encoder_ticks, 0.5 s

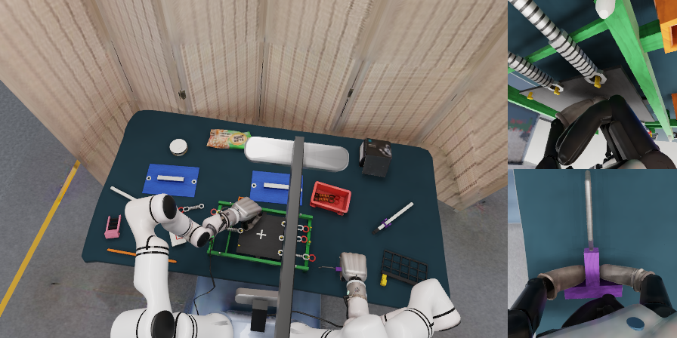R joints 27 -87 -11 -120 -42 95 -54, 249 -296 38, 0 0 -100, 100 -2 0, 12, tips 14 97 113, 4 114 148, -8 77 94, -25 82 78, -43 75 77. L joints -81 -83 11 -93 38 41 16, 372 44 60, -45 -42 -79, 80 -58 -14, 1, tips 13 98 104, 43 105 136, 34 76 79, 51 74 70, 61 80 51. Camera 14 26 1205, 46 3 -89, 10 -99 2
2356,1062,1920,682,1571,3128,1437,12,14,97,113,4,114,148,-8,77,94,-25,82,78,-43,75,77,1122,1098,2170,992,2483,2513,2225,1,13,98,104,43,105,136,34,76,79,51,74,70,61,80,51

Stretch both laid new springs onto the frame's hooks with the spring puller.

2361,1089,1921,637,1568,3146,1423,0,14,97,113,4,114,148,-8,77,94,-25,82,78,-43,75,77,1122,1098,2170,992,2483,2513,2225,0,14,98,105,43,105,136,34,76,79,51,74,70,61,80,51
